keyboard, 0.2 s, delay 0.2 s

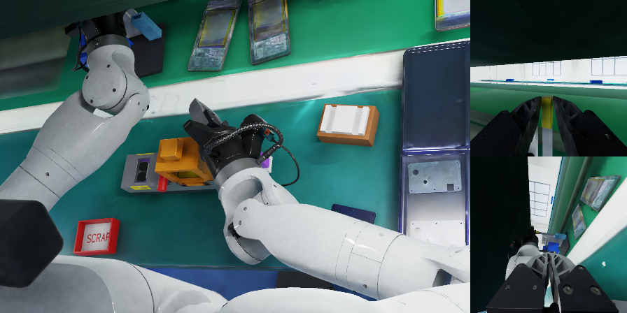R -416 687 445, -47 3 88, 14 99 4, 0. L -593 596 723, -21 -17 96, 98 0 21, 18. Camera 817, -41 82 41, 89 45 0

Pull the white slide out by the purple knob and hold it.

L> r1 s1 k2 q1 l1 x18
